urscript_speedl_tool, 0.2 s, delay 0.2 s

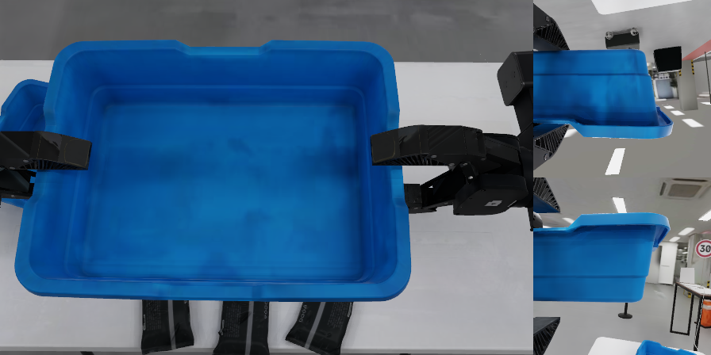R 71 422 225, -100 2 2, 2 99 11, 107. L -153 426 229, 100 -1 -1, -1 -99 -12, 79. Camera 845, 0 89 46, 100 0 0

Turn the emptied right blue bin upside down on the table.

speedl(in_tool([0.001, 0.001, 0.013, 0.00, 0.00, 0.00]), a=5) # right
rq_move(0) # right
speedl(in_tool([0.000, 0.000, 0.000, 0.00, 0.00, 0.00]), a=5) # left
rq_move(166) # left
